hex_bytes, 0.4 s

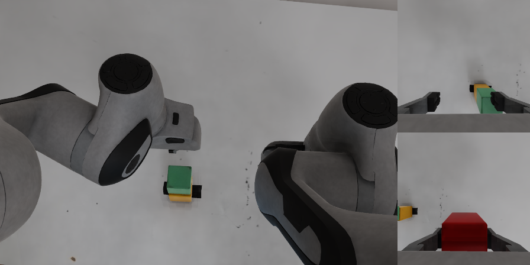R 208 730 220, 0 100 0, 100 0 -4, 48. L -96 759 279, 0 100 0, 100 0 -5, 77. Camera 898, 0 93 38, 100 0 0

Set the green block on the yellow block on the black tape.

80729B80A800800800F33AE43C68B9800800800000
